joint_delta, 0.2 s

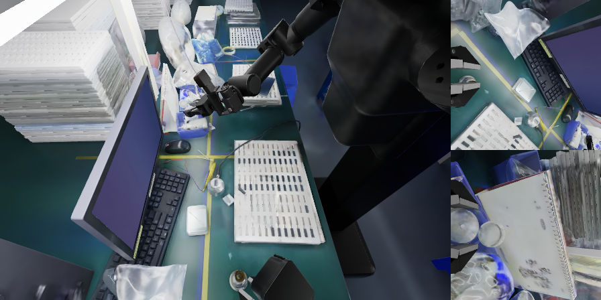R joints -15 -43 52 -107 -64 -2 -71, 469 -250 104, 79 -36 -50, -41 -91 0, 45. L joints -31 125 -70 -128 67 -4 -24, 290 401 249, 46 -46 -77, -71 -70 0, 18. Camera 334 431 681, -1 -62 -78, -100 3 -1

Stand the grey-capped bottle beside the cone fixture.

R500500500500500500500455 L500500500500500500500501
